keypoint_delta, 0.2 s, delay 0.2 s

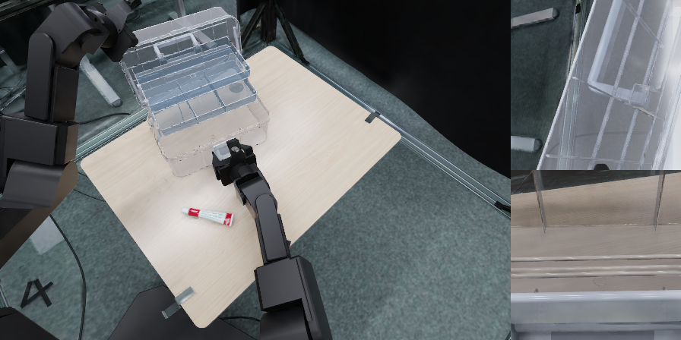R -80 681 458, -46 23 86, 88 0 47, 67. L -291 444 620, 19 64 74, 65 48 -58, 0. Camera 744, 0 86 50, 100 0 0

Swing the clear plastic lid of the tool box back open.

R500502499510506503491506493 L485523552494521478496523480
